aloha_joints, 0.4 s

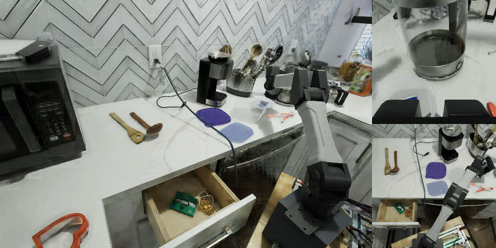R joints -34 148 127 -12 35 28, 501 -434 57, 24 -86 -46, -97 -22 -10, 4. Camera -73 503 474, 72 -44 -53, -49 -87 5
[-0.590, 2.587, 2.209, -0.218, 0.619, 0.487, 0.06]

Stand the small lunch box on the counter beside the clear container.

[-0.592, 2.591, 2.212, -0.235, 0.617, 0.491, 0.34]
